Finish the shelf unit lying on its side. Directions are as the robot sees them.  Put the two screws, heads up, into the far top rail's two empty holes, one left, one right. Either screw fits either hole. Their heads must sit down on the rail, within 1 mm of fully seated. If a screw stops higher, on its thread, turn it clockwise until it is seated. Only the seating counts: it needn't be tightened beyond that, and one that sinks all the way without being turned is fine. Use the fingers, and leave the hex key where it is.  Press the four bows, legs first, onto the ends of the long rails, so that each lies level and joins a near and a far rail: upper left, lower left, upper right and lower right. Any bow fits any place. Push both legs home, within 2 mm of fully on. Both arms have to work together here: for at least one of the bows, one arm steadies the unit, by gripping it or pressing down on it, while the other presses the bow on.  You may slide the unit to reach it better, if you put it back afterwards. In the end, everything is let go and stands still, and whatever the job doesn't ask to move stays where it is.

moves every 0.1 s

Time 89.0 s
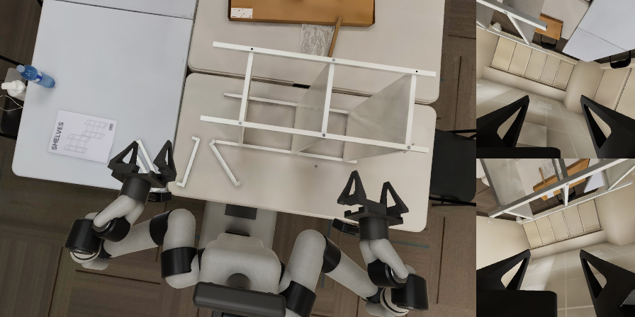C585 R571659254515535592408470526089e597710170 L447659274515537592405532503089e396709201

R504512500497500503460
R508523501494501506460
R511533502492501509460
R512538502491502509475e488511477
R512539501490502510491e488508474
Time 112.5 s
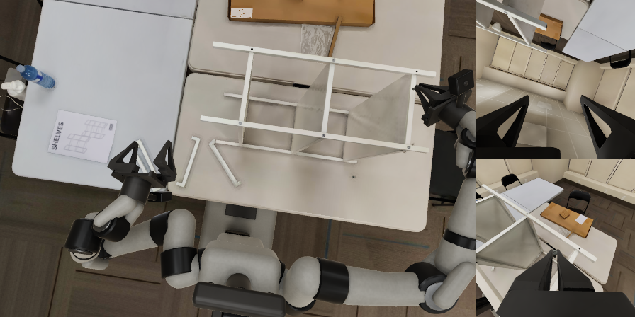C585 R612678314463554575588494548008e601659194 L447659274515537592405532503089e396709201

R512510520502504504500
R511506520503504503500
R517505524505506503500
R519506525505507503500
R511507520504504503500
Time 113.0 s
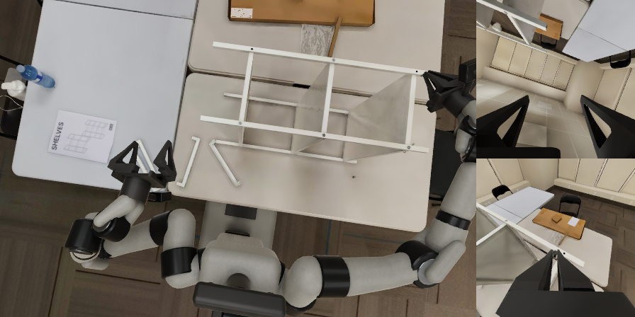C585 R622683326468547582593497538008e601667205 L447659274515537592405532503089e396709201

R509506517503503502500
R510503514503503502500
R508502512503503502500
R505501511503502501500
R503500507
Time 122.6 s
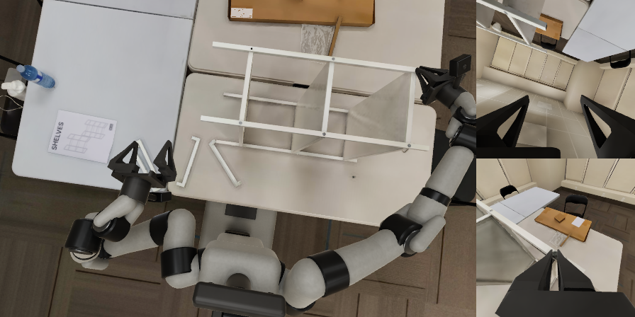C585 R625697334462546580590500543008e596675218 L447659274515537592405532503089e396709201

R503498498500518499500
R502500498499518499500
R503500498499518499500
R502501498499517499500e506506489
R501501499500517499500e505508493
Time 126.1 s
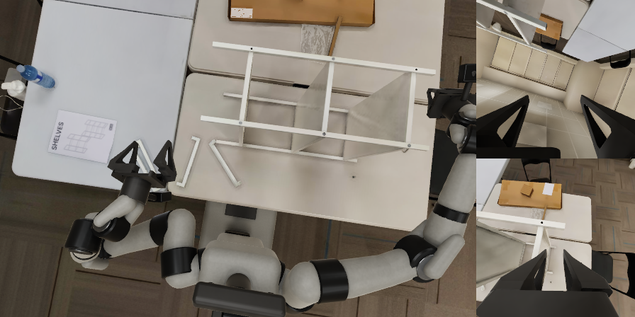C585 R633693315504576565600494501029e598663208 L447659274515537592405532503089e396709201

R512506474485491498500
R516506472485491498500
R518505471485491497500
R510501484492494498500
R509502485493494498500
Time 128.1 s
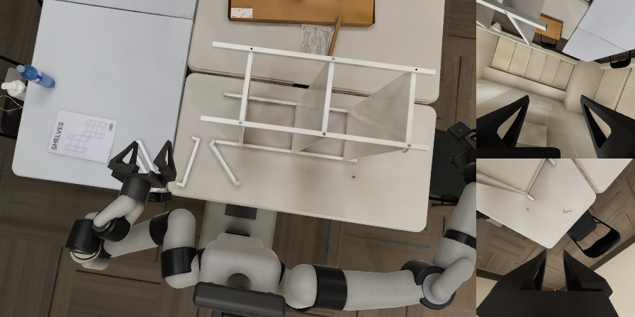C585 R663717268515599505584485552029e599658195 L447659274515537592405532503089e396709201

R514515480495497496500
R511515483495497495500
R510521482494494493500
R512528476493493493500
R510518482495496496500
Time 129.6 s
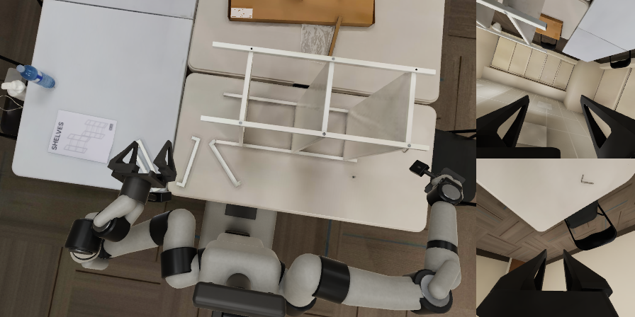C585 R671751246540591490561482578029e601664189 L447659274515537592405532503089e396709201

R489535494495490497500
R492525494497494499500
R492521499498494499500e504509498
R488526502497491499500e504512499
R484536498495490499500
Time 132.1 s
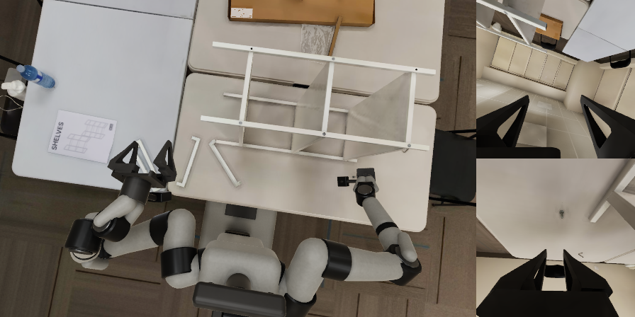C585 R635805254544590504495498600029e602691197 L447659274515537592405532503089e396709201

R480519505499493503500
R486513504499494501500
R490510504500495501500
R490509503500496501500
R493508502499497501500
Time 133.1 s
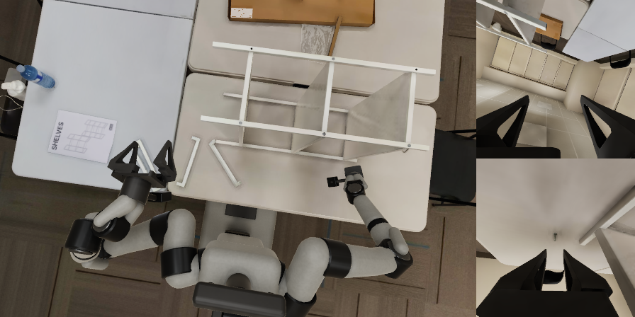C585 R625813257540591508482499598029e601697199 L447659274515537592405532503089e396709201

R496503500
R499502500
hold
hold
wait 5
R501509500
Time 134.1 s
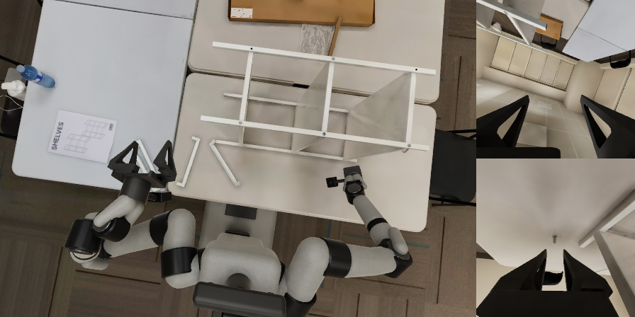C585 R625814257540591508481499598029e600698199 L447659274515537592405532503089e396709201

R503516500
R501518499
R499512501
R501509502
R504507503
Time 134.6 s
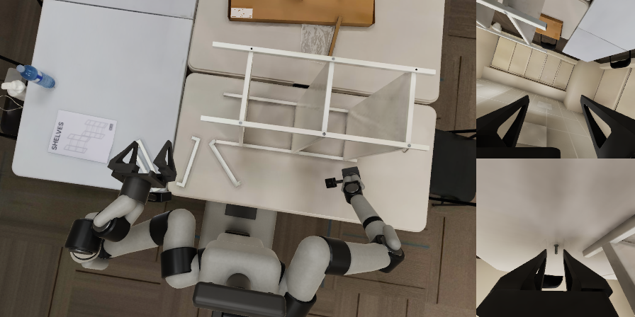C585 R626821256540591508481500598029e599703201 L447659274515537592405532503089e396709201

R503506502
R502505502
R501505502
R502505502
R502505502
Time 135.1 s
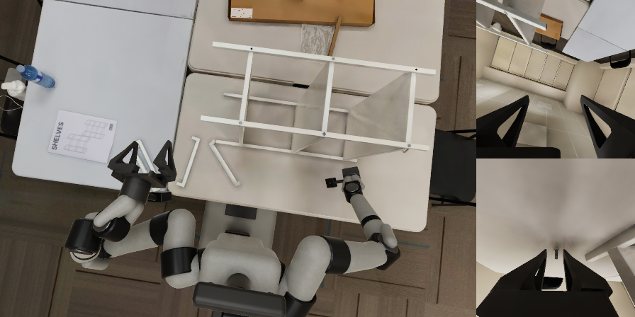C585 R627824256540591508481500598029e598706202 L447659274515537592405532503089e396709201

R502503502
R501501502500500500495
R501500502500500500495
R501499502500500500490
R501499502500500500490
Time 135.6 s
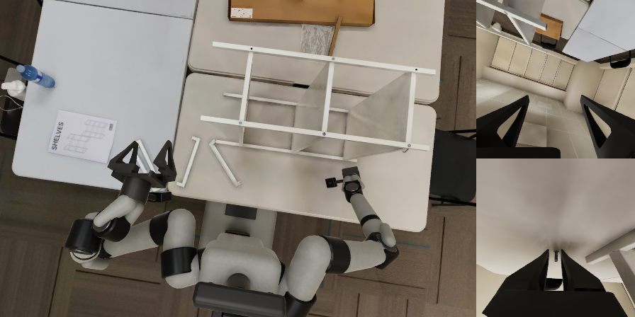C585 R628825256539592508480500598018e597707202 L447659274515537592405532503089e396709201

R501499502500500500490
R501498502500500500493
R501498502500501500494
R501498502500501500495
R501498503
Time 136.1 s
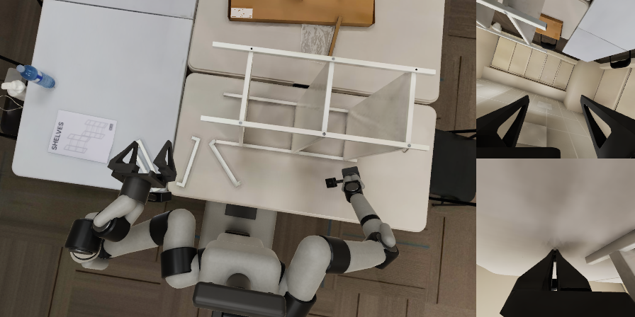C585 R627825256539592508480500598004e598707202 L447659274515537592405532503089e396709201

R501498503
R501498502
R502498502
R502498502501500499505
R502498502
R501498501
R502498500
R502498501
R501499502
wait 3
R497492498498501508500
R495485496497502515500
R489483494497504518500
R490483494498506516500
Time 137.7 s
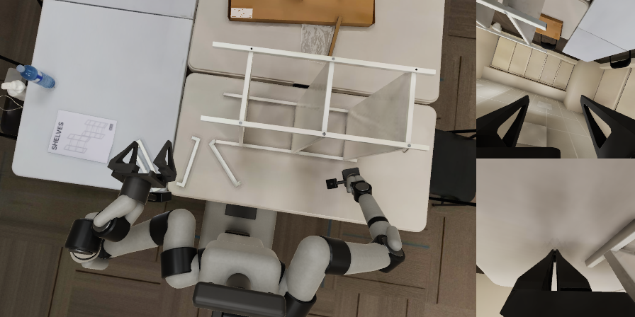C585 R622822254520598503483500599004e599703201 L447659274515537592405532503089e396709201

R482486492498507517500
R477490488498507517500
R475492486498507516500
R475493486498508516500
R473496484499508517500
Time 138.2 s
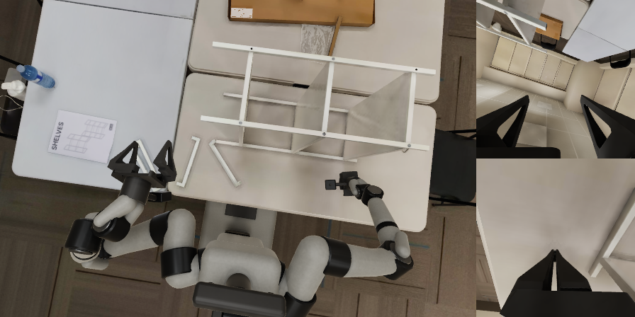C585 R609818249490599501496499600004e601698197 L447659274515537592405532503089e396709201

R472499482499508517500
R472501482500508517500
R473501485501508517500
R476503486501507517500
R480505486501507516500e500515490
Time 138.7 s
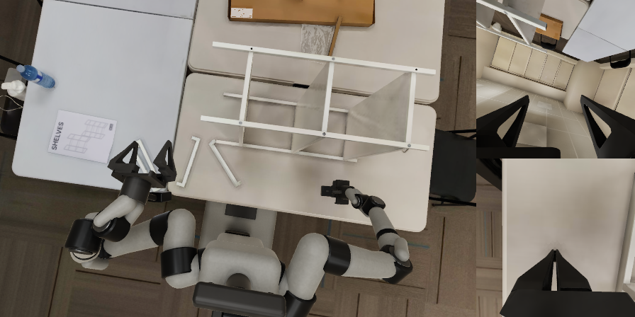C585 R595819241460592505509499600004e602700194 L447659274515537592405532503089e396709201

R483508489502506517500e497524491
R482511487501504519500
R493510487499503511500
R491508497501501508500
R494507502502500509500
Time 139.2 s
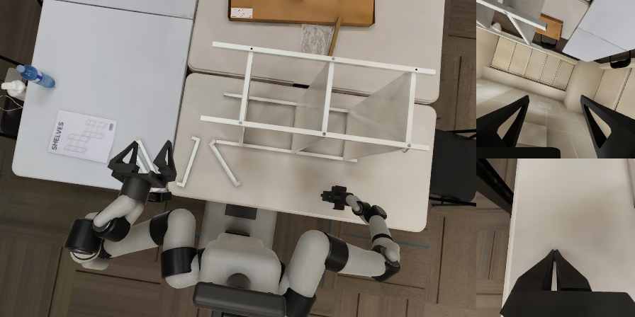C585 R591822237442581509514499599004e599711192 L447659274515537592405532503089e396709201

R499505502501501505527
R496503499500501502527
R496501499500500501518
hold
hold
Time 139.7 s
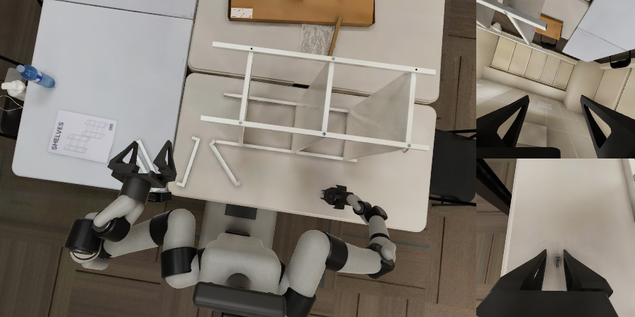C585 R591823237439579510514499599030e598713193 L447659274515537592405532503089e396709201

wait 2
R499499500498500493500
R499498501497500486500
R499494502498499483500
R511491507499500480500
R510492505498499480500
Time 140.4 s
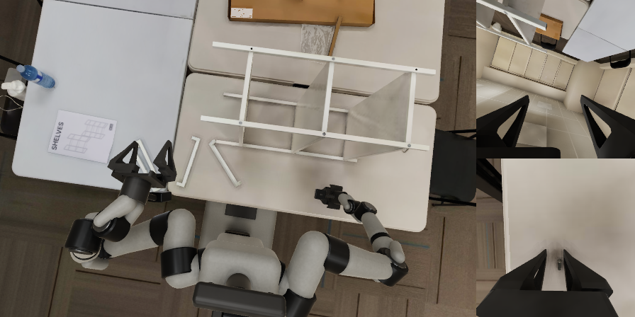C585 R589824236461592506516501599030e601703192 L447659274515537592405532503089e396709201

R503494503498499482500
R502495503499500482500
R501495504499499482500
R504495503498499482500
R502495505498500482500e500502499
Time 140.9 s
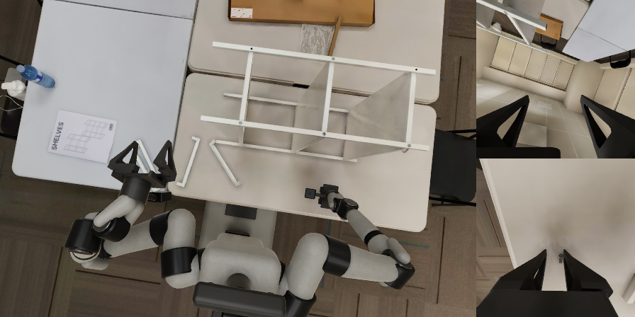C585 R590823236493600501516500599030e602698192 L447659274515537592405532503089e396709201

R501497505498500482500e499508499
R497499501497499483500
R496503494495500483500
R494501499497500484500
R494499505498499484500
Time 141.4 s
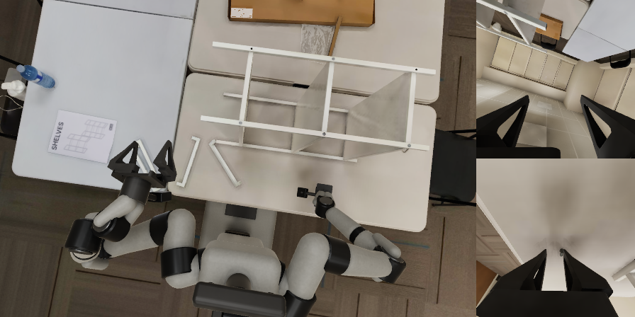C585 R591823235525597495516501599030e600704194 L447659274515537592405532503089e396709201

R497498506498499483500
R496502506499499491500
R497504505
R500504503
R503502501
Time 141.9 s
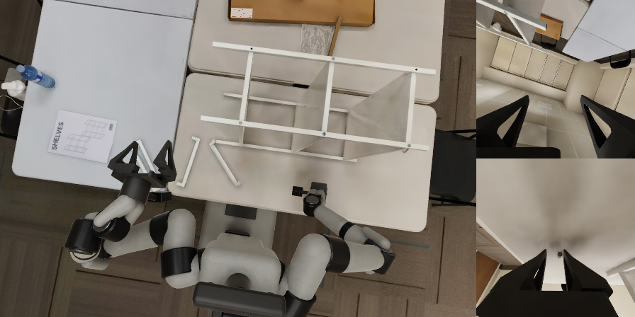C585 R589825236536593494515501599030e597710197 L447659274515537592405532503089e396709201

R502500502
R501499502
R502498502
R502498502
R501498503
R501499503
R501499502
R501499502
R501498503
R502498502
R502498502
R501499502
R501499503
R504498504500501500500
R507498504500502499500
R509498503500503499500
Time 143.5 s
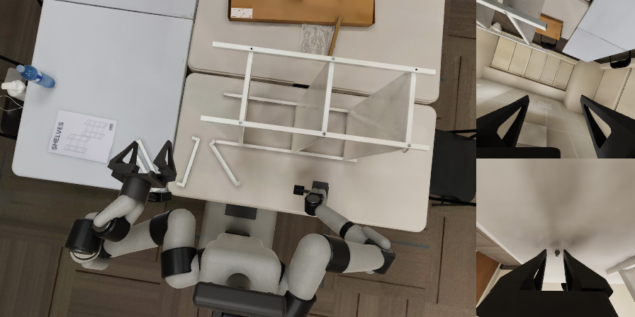C585 R591825238537593494516500599030e597710197 L447659274515537592405532503089e396709201

R508499502
R508498502500503500500
R508499501
R505499501
R503500499
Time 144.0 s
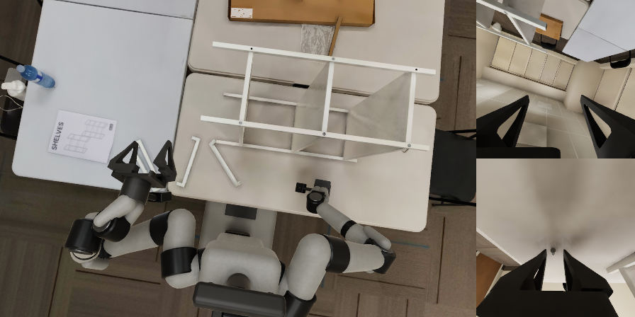C585 R593824239536593494518499598030e597710198 L447659274515537592405532503089e396709201

R502499499
R502499499
R502499499
hold
hold
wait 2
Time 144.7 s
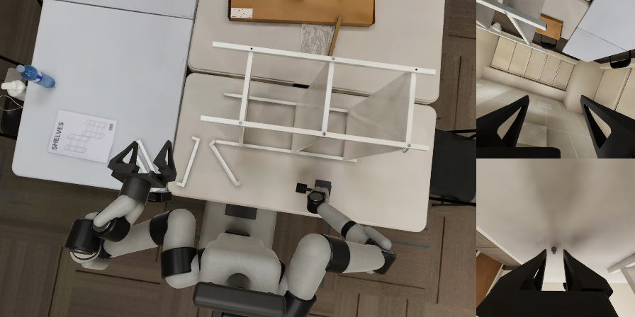C585 R594824239536593494519500598030e597709197 L447659274515537592405532503089e396709201

hold
R501502499500501499500
R502504497
R501503497
R500503497
R500503500
R500503500
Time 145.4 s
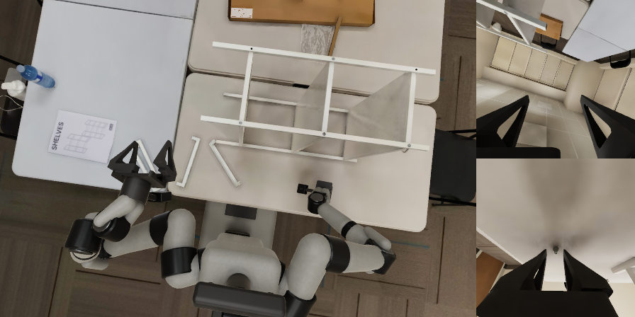C585 R595825237537592492520500598030e597710197 L447659274515537592405532503089e396709201

R499503500
R498503501
R498503501
R499502501501500500495
R498501501501500500495
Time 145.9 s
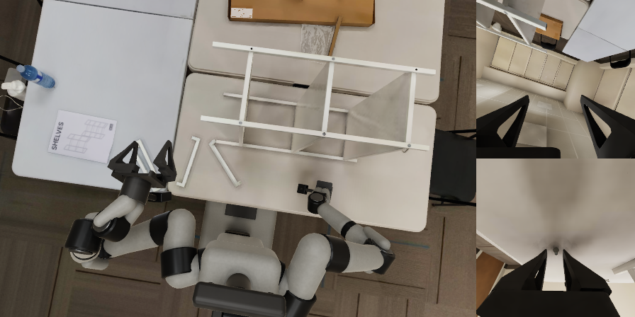C585 R596826237538592492520500598026e597710197 L447659274515537592405532503089e396709201

R498500501500500500490
R498500501500500500490
R498500501500500500490
R498501500500500500492
R497501500500500501494
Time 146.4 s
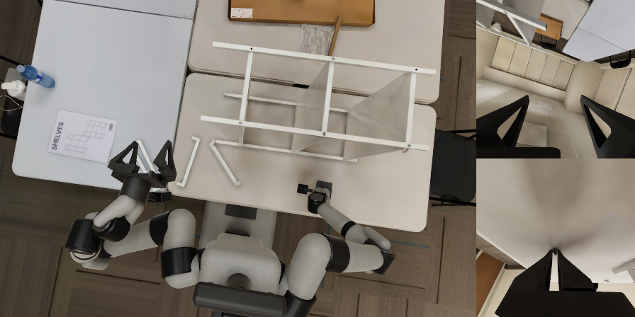C585 R595826237538592492520500598009e597711197 L447659274515537592405532503089e396709201

R498501500500500501495
R499500501500500500495
R498500501501499500495
R498500500500499500505
hold
R499501501
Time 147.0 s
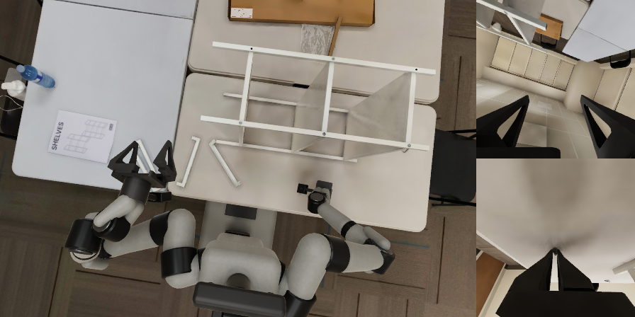C585 R595826237537592492521500598008e597711197 L447659274515537592405532503089e396709201

hold
R498501500
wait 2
R498495500
R498490500
R498479499
R504468501
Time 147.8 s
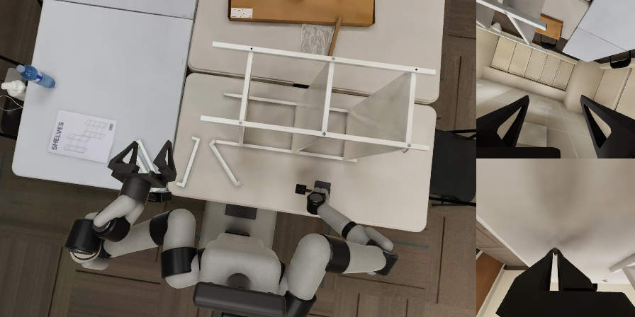C585 R593821237536593492519501598008e598706196 L447659274515537592405532503089e396709201

R496460502504499506500
R484457503508497513500
R481453503508496515500
R483450505508497515500
R481447509508498515500
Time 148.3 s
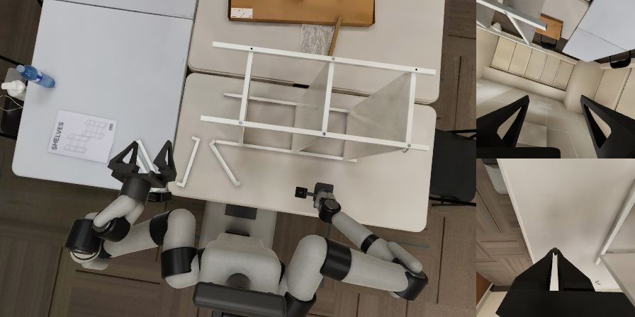C585 R581799238510599503515495599008e603684189 L447659274515537592405532503089e396709201

R481447508507498514500
R480446510505499513500
R480446510504500512500
R479446512504501512500
R479447512503501511500
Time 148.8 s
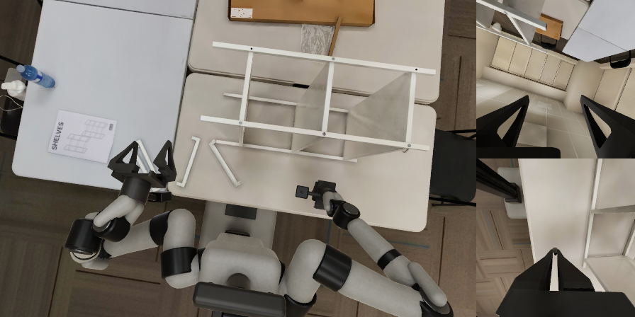C585 R569773242485598510516493598008e600662180 L447659274515537592405532503089e396709201

R479447514502502510500
R478447515501502509500
R477448516501503508500
R477448516501503508500
R477448518501504508500
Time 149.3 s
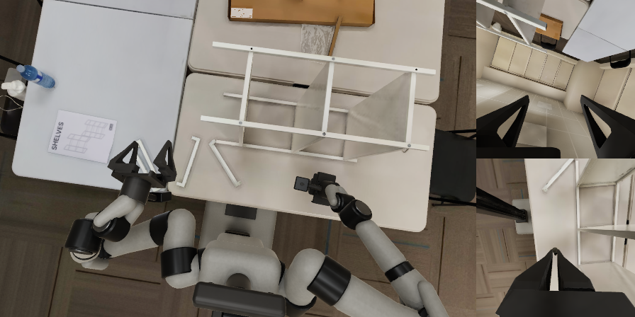C585 R557747249469594511523496597008e595651173 L447659274515537592405532503089e396709201

R478448520500504507500
R474450520499504506500
R474450523500505505500
R474450524500505506500
R475451525500506505500
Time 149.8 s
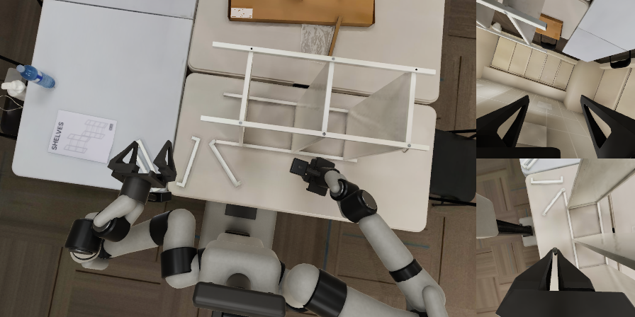C585 R546725258460591513532501595008e595649174 L447659274515537592405532503089e396709201

R475454526499507505500
R473454527500506505500
R474456531500507504500
R474457532500508503500e493494539
R472459534501508504500e490493541
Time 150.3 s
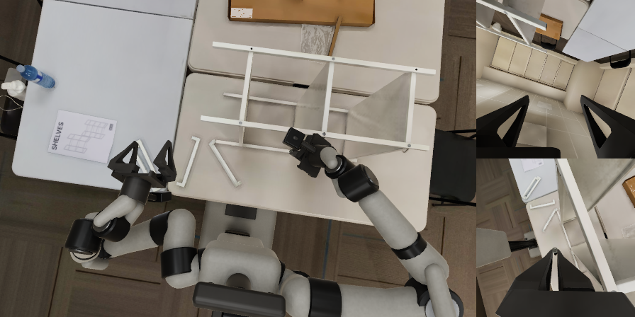C585 R533700274454587517547508588008e595649192 L447659274515537592405532503089e396709201

R472459536502508503500
R472463539502508503500
R473467541502509503500
R476475537503507503500
R480481532503505503500
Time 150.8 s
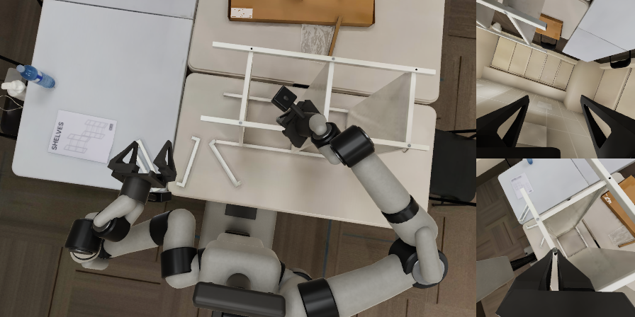C585 R522684293451583528560508580008e587648212 L447659274515537592405532503089e396709201

R483486529502506502500
R489489519502504501500
R487492519503503502500
R488493528504505503500
R489492536506506503500
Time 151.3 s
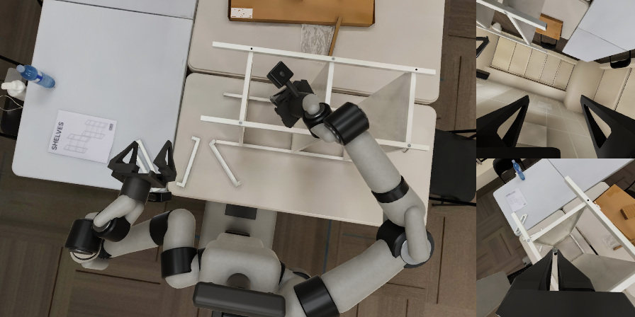C585 R517680307451579537567507574008e582649221 L447659274515537592405532503089e396709201

R487495521503502502500
R489498522504503503500
R490500530506504503500
R488502536506505504500
R491504522503503503500
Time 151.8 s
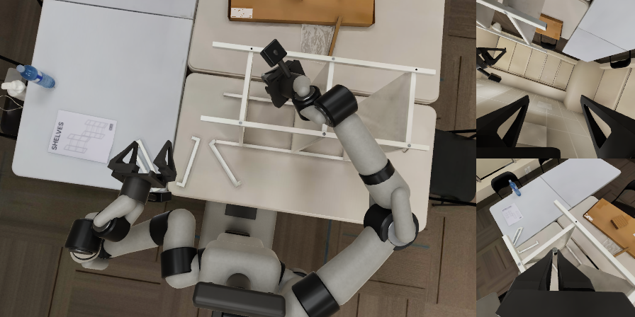C585 R512678319449573546571505570008e577651228 L447659274515537592405532503089e396709201

R493505523505502503500
R492506530507502504500
R494510537507504505500
R492510522504502503500e495519515
R493510522505501504500e497521513
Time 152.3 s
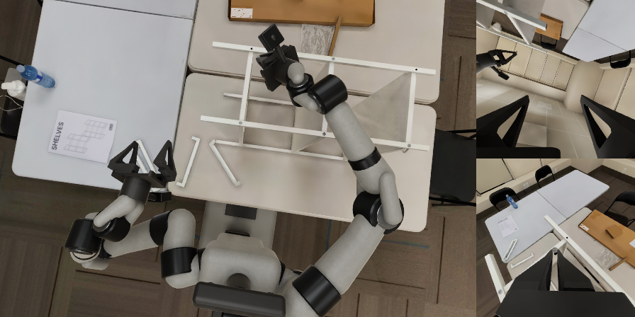C585 R508680334446563556574504567008e573659235 L447659274515537592405532503089e396709201

R494512527507502505500
R494518529506502505500
R495515521504501504500
R495511517504500503500
R495509514504500503500
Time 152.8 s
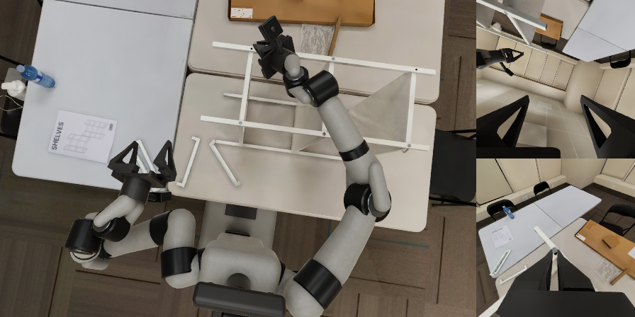C585 R507685345443553563575502566008e571666240 L447659274515537592405532503089e396709201

R496509513503500502500
R497508510502500502500
R497504506
R498506502
R499506501
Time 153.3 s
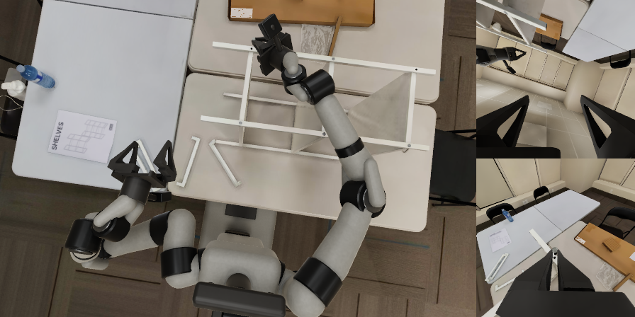C585 R506688349442549565575502566008e570669241 L447659274515537592405532503089e396709201

R499508500
R500508500
R500508500
R499509499
R499508499
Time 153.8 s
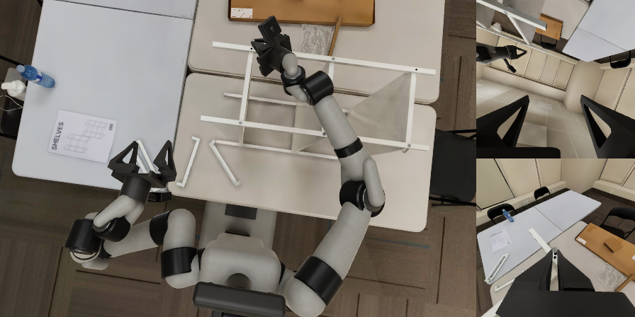C585 R505690349441549564575503566008e570670242 L447659274515537592405532503089e396709201

R499505500
R500503500
R500503500
R500503500
R500503500
R501503500
R501503500
R500503500
R499503500
R500503500
R501503500
R500503500
R500503500
R500506499
R500509499
R499511498501500500500
R500510499
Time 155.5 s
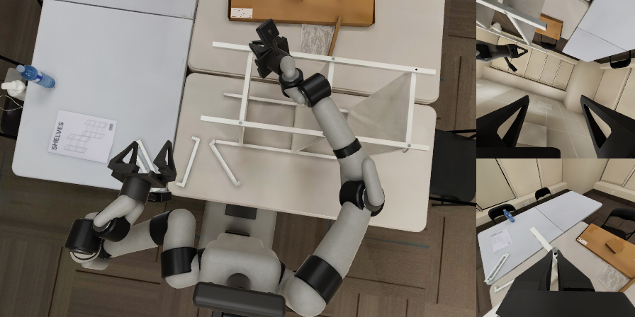C585 R504692348440547564574503567008e571672242 L447659274515537592405532503089e396709201

R502510499
R502509500
R502508500
R501507500
R501505500
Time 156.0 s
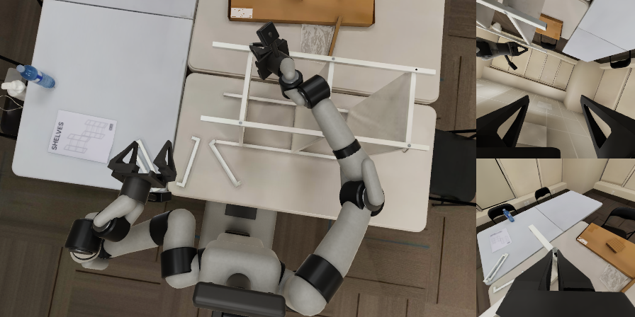C585 R504694348440547565574503567008e571673241 L447659274515537592405532503089e396709201

R501503500
R501503500
R501504500
R501504500
R501503500
R501503500
R501504500
R501504500
R501504500
R501504499
R500504499
R500502500
R501502500
hold
R501505501
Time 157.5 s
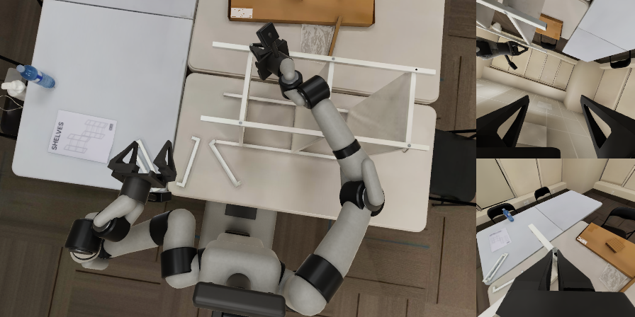C585 R504694348440547565574503567008e572673241 L447659274515537592405532503089e396709201

R501508501
R500508500
R500507500
R499505501
R499505501
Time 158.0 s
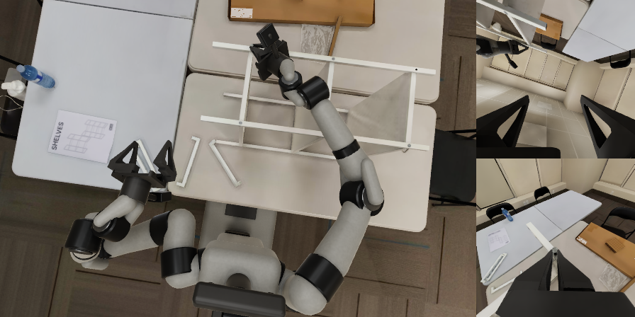C585 R505696349441547565575502566008e572674241 L447659274515537592405532503089e396709201

R500506501
R500505501
R500506501
R500506500
R500507499
R500508499
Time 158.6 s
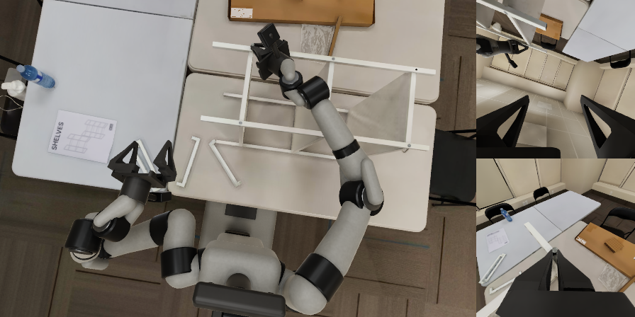C585 R505696349441547566575502566008e572674241 L447659274515537592405532503089e396709201

R500510498
R500510498
R500509498
R500509498
R499509498
R499509498
R500509498
R500508498
R500509498
R500508498
R499508498
R499508498
R500508498
R500509498
R500507498
R501505497
R500505497
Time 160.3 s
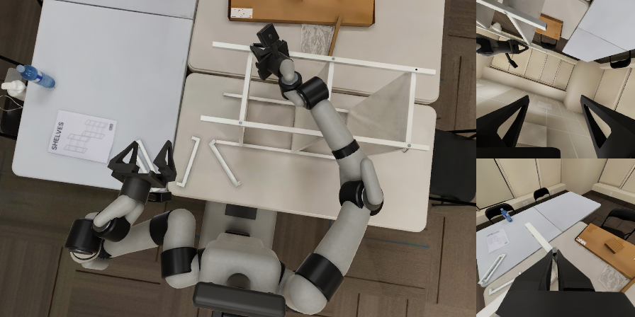C585 R505696349441546566575502566008e572675241 L447659274515537592405532503089e396709201

R498505497
R498500499
R497500499
R499501498
R501501497
R500501497
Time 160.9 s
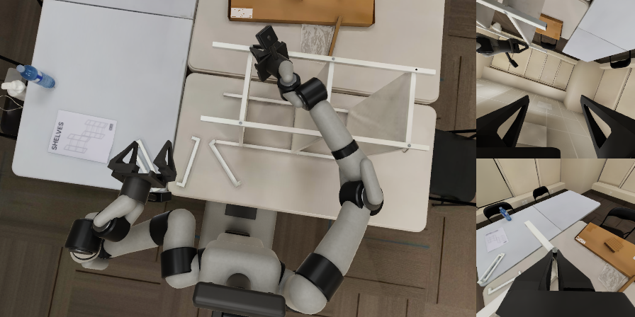C585 R505697349441547566575501566008e572675241 L447659274515537592405532503089e396709201

R500501496
R499501497
R498501498
R499502499
R499503499
R499504499
R499505499
R499505499
R499505499
R500505499
R500505499
R500505499
R499505499
R499505499
R500504499
R500504499
R500505499
R500504499
R499504499
R500504499
